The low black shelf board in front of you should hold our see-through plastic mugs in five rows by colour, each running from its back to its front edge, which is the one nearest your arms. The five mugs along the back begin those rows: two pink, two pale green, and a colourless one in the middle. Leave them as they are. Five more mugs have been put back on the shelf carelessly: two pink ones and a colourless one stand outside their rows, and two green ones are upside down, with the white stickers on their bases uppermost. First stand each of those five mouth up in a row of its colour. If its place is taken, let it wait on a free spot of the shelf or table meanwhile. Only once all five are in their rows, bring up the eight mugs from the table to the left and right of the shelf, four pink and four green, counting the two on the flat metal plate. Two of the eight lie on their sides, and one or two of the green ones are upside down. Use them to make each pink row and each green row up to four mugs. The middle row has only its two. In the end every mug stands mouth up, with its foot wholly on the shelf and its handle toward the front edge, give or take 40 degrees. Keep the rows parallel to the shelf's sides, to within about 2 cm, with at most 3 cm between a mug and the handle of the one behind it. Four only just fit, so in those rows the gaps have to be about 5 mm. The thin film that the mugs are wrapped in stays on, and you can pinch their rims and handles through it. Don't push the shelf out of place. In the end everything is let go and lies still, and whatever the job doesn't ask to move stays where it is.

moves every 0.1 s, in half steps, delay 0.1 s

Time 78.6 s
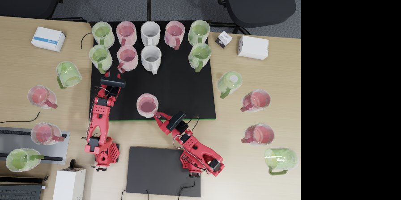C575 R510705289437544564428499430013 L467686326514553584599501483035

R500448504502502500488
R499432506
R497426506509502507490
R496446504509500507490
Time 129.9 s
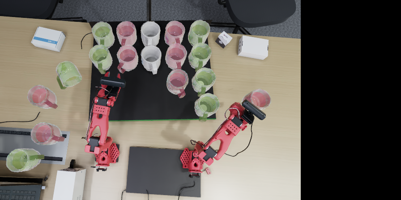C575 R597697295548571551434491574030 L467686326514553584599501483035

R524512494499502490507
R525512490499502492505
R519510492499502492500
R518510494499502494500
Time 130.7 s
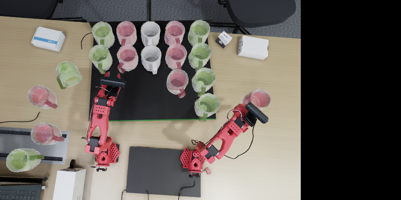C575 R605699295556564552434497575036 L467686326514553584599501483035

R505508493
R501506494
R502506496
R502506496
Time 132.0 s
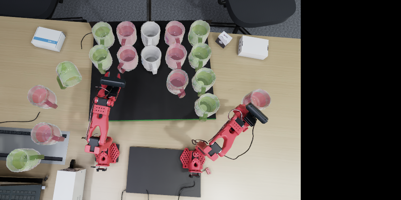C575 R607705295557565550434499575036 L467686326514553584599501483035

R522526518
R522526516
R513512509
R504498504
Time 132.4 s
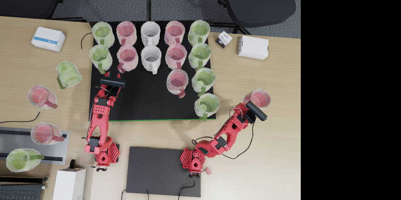C575 R611712298556566550434499575036 L467686326514553584599501483035

R510492495504504496465
R515492489504506496464
R511494491502506498476
R504496498500502500489
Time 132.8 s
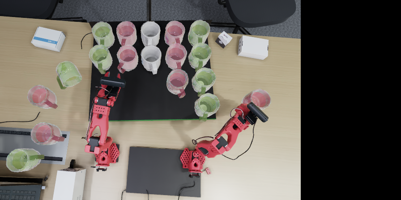C575 R612711297558564549436499577013 L467686326514553584599501483035

R500472498500500500489
R500448496500500498489
R500432498
R500422502507500493490
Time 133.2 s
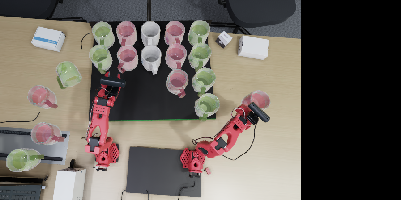C575 R611709296555569546436499577012 L467686326514553584599501483035

R502442504507500491490
R504470504507500493490
R502484504504500496490
R502484504504500496490
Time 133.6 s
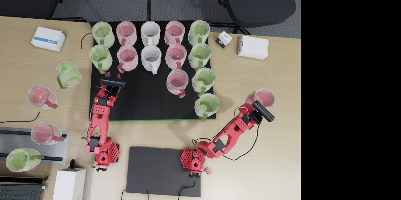C575 R611702295556568547437499577012 L467686326514553584599501483035

R502484504506500495490
R504482504505500493490
R502486502
R502488502
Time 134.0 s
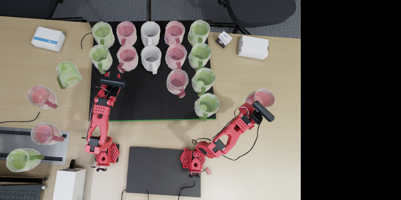C575 R611702295557567547437499577012 L467686326514553584599501483035

R502494502
hold
hold
hold
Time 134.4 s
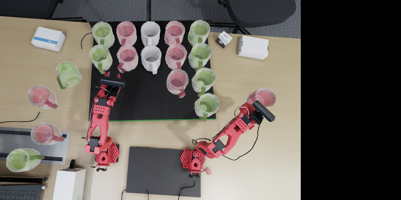C575 R611701296558566548437499577012 L467686326514553584599501483035

hold
R465470517500488500490
R431442534500474500490
R415426540502468498490
R416432530500470502490
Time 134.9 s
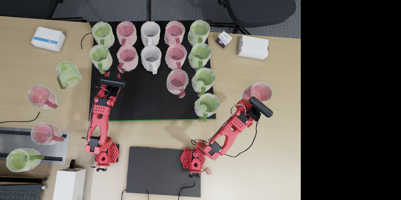C575 R603693300552566555428499569012 L467686326514553584599501483035

R415434520498470502490
R413430516500466500490
R422446509502470498490
R430462504502474500490
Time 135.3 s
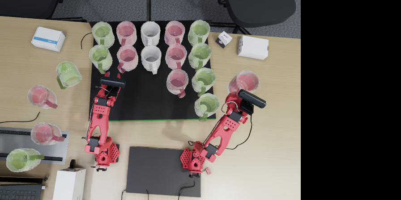C575 R585679303538566565414499551012 L467686326514553584599501483035

R438476500496476502490
R435482496498474500490
R431490490500470500490
R441498489498476502490
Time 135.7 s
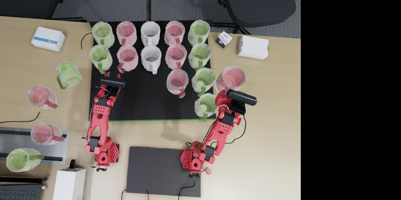C575 R572672303526565572406499534012 L467686326514553584599501483035

R442506485494474503490
R434504478494470501490
R446504481494474501490
R452506476494476501490
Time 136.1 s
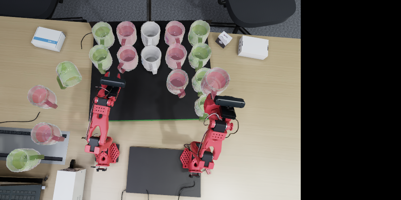C575 R559671299511564576401499515012 L467686326514553584599501483035

R443508467494470501490
R456506476496476500490
R463508473498478500490
R454508462504470502490
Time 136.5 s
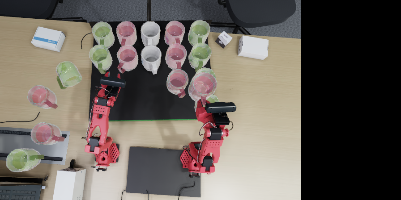C575 R550671294498564577400499497012 L467686326514553584599501483035

R452510454506466501490
R458516456504468502490
R471544464492476499490
R484570475477484494490
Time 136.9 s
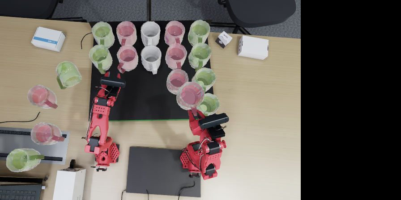C575 R541672285479558578403500475012 L467686326514553584599501483035

R491558487477490494490
R493554491490494497490
R493568493496494498490
R495570492494494499490
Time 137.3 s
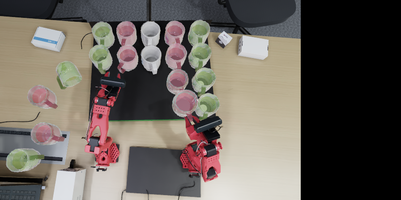C575 R539683282476564573405500468012 L467686326514553584599501483035

R496566496494496499490
R494560501494496499490
R494554501494496499490
R496534498
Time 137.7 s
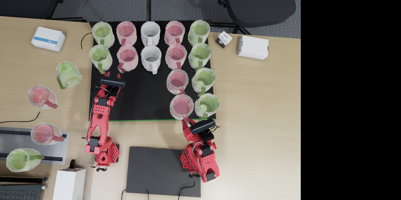C575 R538695281474566571406500466012 L467686326514553584599501483035

R498528502
R497528506
R496530504
R498526502
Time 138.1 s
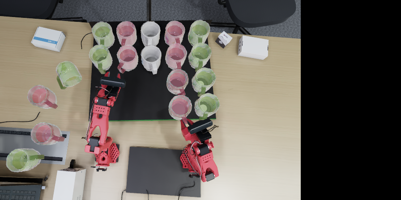C575 R538700282474566571406500465012 L467686326514553584599501483035

R498520502
R498518502
R498518504
R498520504
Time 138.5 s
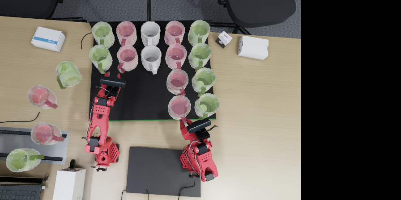C575 R537703283474566571406500465012 L467686326514553584599501483035

R498520504
R498514502
R500510498
R500508498
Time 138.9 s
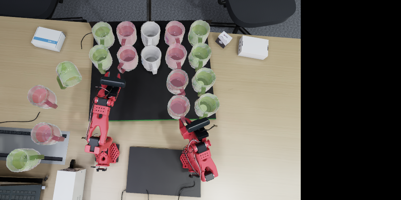C575 R537705284474566571406500465012 L467686326514553584599501483035

R500508498
R500508498
R500506498
R500504498
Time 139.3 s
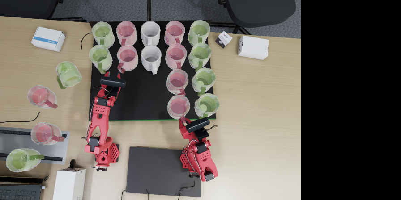C575 R537705284474566571406500465012 L467686326514553584599501483035

R500504500
hold
hold
hold
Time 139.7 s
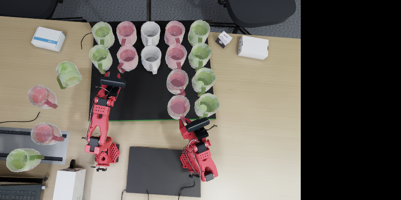C575 R537705283474566570406500465012 L467686326514553584599501483035

R492500497500494500526
R483502493500488500526
R488502495498490500521
R498502498498498500506
R507478485
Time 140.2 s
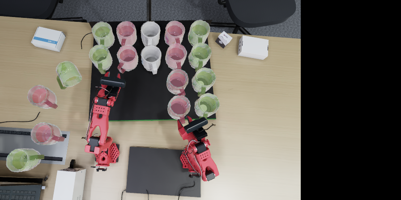C575 R535705283470566569408500460036 L467686326514553584599501483035

R511456471
R513444469
R511440471
R506430481506498501500
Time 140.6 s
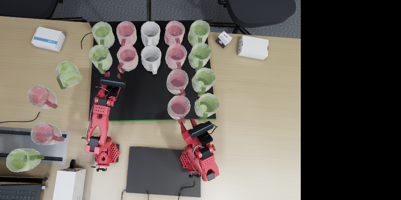C575 R537696278469564571408500460036 L467686326514553584599501483035

R503420492510500505500
R502452498506500501500
R502488500
R500502498
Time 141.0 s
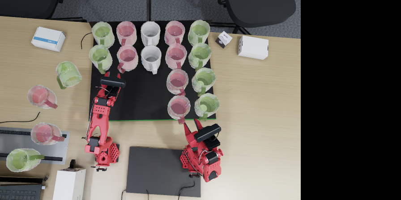C575 R538684276467559574408499460036 L467686326514553584599501483035

hold
hold
L469504495500488500500
L441508489500478498500
L426512487500472500500
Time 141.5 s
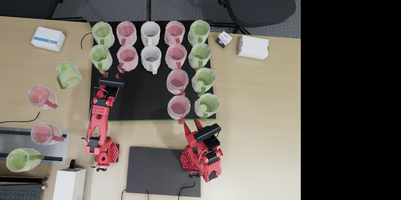C575 R538684276468560574408499460036 L465686326512553584599501485035

L432512482500474500500
L432512476500472500500
L436510478500474500500
L437512474498474500500
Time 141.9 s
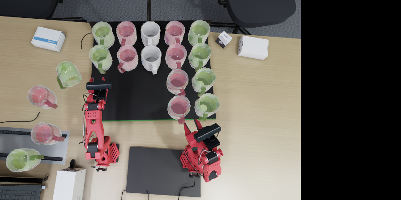C575 R538684276468560573408499460036 L449688322493553584600501507035

L437512468500472500500
L447510471500476500500
L449510466500474500500
L444512459500472498500
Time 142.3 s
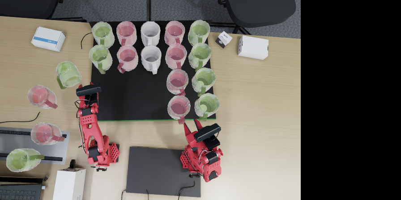C575 R538684276468560573408499460036 L437690316477554581597501526035

L453510464500476500500
L458512462500476500500
L454512454500472500500
L460510461500476500500
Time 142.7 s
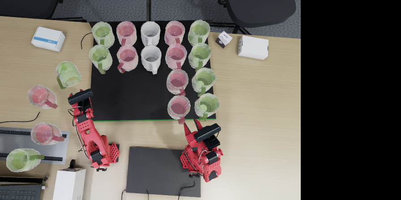C575 R538684276468560573408499460036 L426692308462554575590501544035

L466512457500476500500
L461512445500470500500
L470510457500476498500
L474512454500476498500
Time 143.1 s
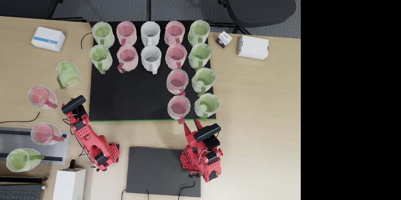C575 R538684276468560573408499460036 L418694299449553567580501560035

L471516440498470498500
L478514454498476498500
L484514453500476498500
L482516439498470498500
